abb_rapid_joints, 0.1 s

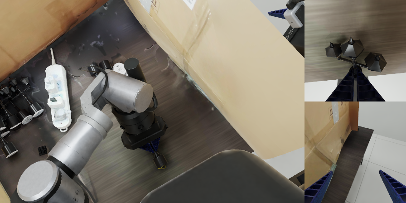R joints 66 -87 -38 -119 20 -14 5, 349 -407 234, 76 33 -56, 41 -91 1, 103. L joints -69 10 -67 -57 83 89 34, 241 -42 37, -41 -4 -91, -5 -100 6, 8. Camera 158 9 1013, 20 -12 -97, -49 -87 0
T_ROB_R: MoveAbsJ [65.8,-86.9,-38.0,-119.0,19.7,-14.2,5.1], vmax, fine, tool0;
T_ROB_R: g_MoveTo 103.4;
T_ROB_L: MoveAbsJ [-69.3,9.5,-66.7,-57.5,82.7,88.9,33.7], vmax, fine, tool0;
T_ROB_L: g_MoveTo 7.8;

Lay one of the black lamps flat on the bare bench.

T_ROB_L: MoveAbsJ [-68.5,8.7,-67.1,-55.9,82.3,87.8,34.3], vmax, fine, tool0;
T_ROB_L: g_MoveTo 0.0;
